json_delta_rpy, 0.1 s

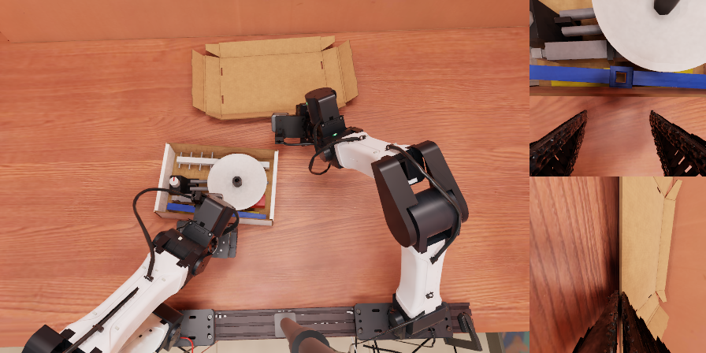R 495 -65 31, 68 27 -68, 70 2 71, 2. L 195 155 39, 32 -3 -95, -11 -99 0, 80. Camera 38 30 885, 33 0 -95, -3 -100 -1

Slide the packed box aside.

{"right": {"position": {"x": -1.4, "y": -10.3, "z": 0.8}, "rotation": {"roll": 0.0, "pitch": 1.2, "yaw": 0.0}, "grip": 0.00}, "left": {"grip": 0.88}}
